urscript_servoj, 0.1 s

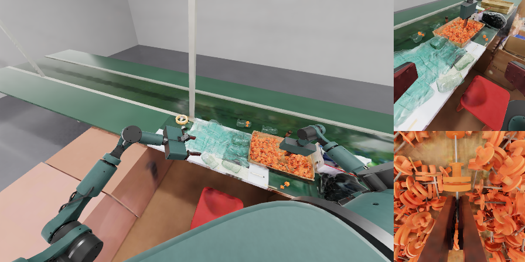R joints 110 -46 84 75 38 -81 -144, 388 -754 64, 13 -12 -98, -66 -75 0, 2. L joints -127 -119 131 -67 -48 66 50, 505 -168 273, -11 -88 -47, -99 12 1, 86. Base. Head -21 47. Camera 158 -23 769, 63 -27 -73, -36 -93 3
servoj([1.9219, -0.8102, 1.4650, 1.3020, 0.6570, -1.4144, -2.5167]) # right
rq_move(249) # right
servoj([-2.2166, -2.0693, 2.2829, -1.1716, -0.8371, 1.1467, 0.8783]) # left
rq_move(0) # left
set_base([0.000, 0.000, 0.0000])
set_head([-0.3648, 0.8204])

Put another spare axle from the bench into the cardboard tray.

servoj([1.9210, -0.8257, 1.4575, 1.2724, 0.6459, -1.3844, -2.5246]) # right
rq_move(255) # right
set_base([0.000, 0.000, -0.0002])
set_head([-0.3627, 0.8181])
